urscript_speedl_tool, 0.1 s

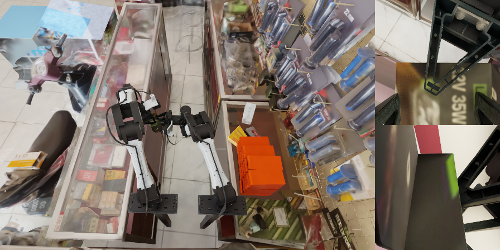R -162 980 610, -100 3 5, -2 -99 16, 21. L -184 953 606, 45 88 10, 44 -12 -89, 67. Camera 1119, 1 86 51, 100 -2 0

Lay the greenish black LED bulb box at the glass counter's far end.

speedl(in_tool([0.000, 0.000, 0.000, 0.00, 0.00, 0.00]), a=5) # right
rq_move(239) # right
speedl(in_tool([0.000, 0.000, 0.000, 0.00, 0.00, 0.00]), a=5) # left
rq_move(85) # left
